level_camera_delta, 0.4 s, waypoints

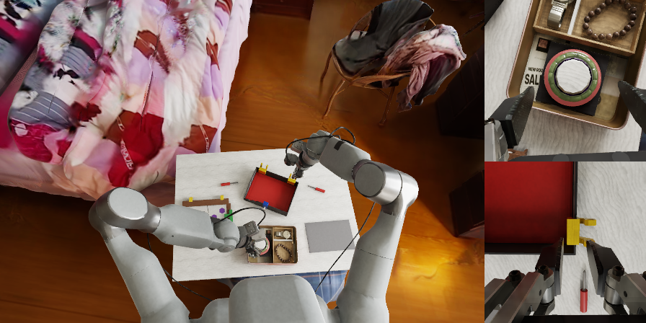R 217 1248 546, -13 99 6, 37 -1 93, 24. L 50 1267 263, 36 93 11, 30 0 -95, 76. Camera 1391, -1 90 44, 100 1 0

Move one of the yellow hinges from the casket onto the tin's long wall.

R500500500500500500499 L508500544502502490448
